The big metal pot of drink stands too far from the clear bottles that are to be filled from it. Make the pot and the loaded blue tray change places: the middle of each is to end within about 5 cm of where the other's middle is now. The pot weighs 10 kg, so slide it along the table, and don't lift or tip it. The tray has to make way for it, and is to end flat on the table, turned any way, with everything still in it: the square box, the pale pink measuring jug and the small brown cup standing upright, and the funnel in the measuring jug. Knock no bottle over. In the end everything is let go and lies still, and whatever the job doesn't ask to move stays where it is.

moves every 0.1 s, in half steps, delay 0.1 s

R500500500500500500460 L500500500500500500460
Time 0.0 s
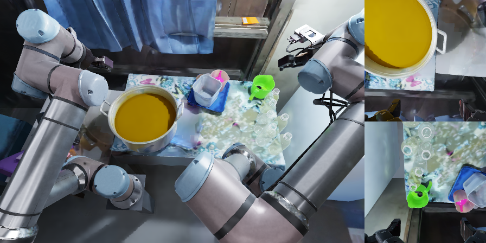C560 R597637384502587549400500505088 L414638390502589546400500504088

R500498500500500500460 L500498500500500500460
R500498500500500500460 L500498500500500500460
hold
R500498500500500500460 L500498500500500500460
R500498500500500500466 L500498500500500500460
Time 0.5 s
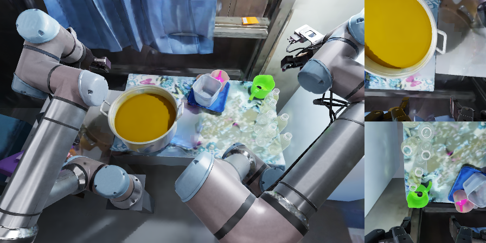C560 R597637384502587549400499505047 L414638389502589546400500504050

R500498500500500500479 L500498500500500500460
R500500500500500500479 L500500500500500500460
R500500500500500500490 L500500500500500500460
L500500500500500500472
L500500500500500500486
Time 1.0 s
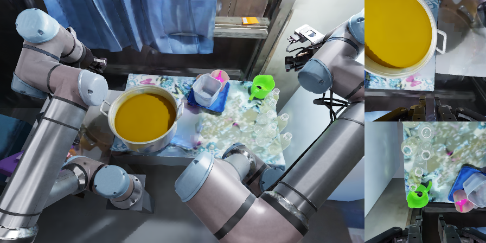C560 R597637384502587549400499505027 L414638389502589546400500504008

L500500500500500500492
hold
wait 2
R499508506500500502500
R496530522495504507500
R490564547487506516500
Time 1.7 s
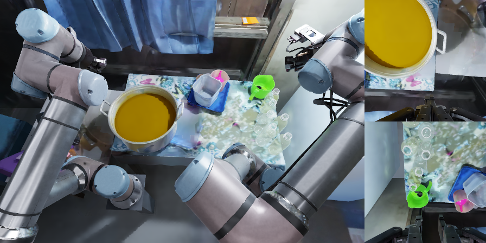C560 R597638385501587549400499505027 L414638389502589546400500504001

R476606573480510525500
R456650596470514532500
R429692610462518534500
R400728613454522533500
R412686587463518524500
